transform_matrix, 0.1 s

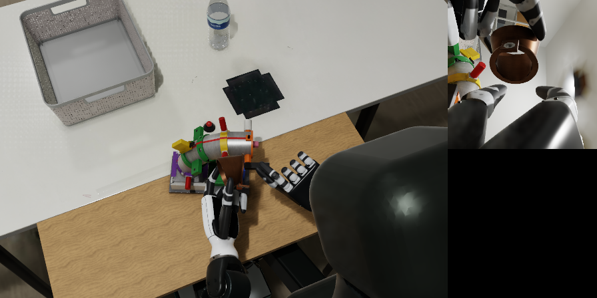R 361 -44 255, 71 69 15, -25 5 97, 32, tips -21 48 217, -14 95 211, -21 60 145, -42 70 137, -64 81 133. L 377 24 242, 63 -31 71, 75 1 -66, 70, tips 21 70 187, 15 157 183, 26 99 132, 45 106 120, 66 117 112. Camera -4 184 1107, 44 -18 -88, -38 -93 0
right matrix: -0.659 -0.249 0.709 0.361 0.724 0.045 0.689 -0.044 -0.203 0.968 0.150 0.255; gripper: 0.032; thumb: -0.021 0.048 0.217; index: -0.014 0.095 0.211; middle: -0.021 0.060 0.145; ring: -0.042 0.070 0.137; little: -0.064 0.081 0.133
left matrix: -0.202 0.747 0.633 0.377 -0.951 0.006 -0.310 0.024 -0.236 -0.664 0.709 0.242; gripper: 0.070; thumb: 0.021 0.070 0.187; index: 0.015 0.157 0.183; middle: 0.026 0.099 0.132; ring: 0.045 0.106 0.120; little: 0.066 0.117 0.112

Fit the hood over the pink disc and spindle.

right matrix: -0.686 -0.164 0.709 0.374 0.710 0.064 0.701 -0.070 -0.160 0.984 0.073 0.269
left matrix: -0.202 0.747 0.633 0.377 -0.950 0.007 -0.312 0.023 -0.237 -0.664 0.709 0.242; gripper: 0.024
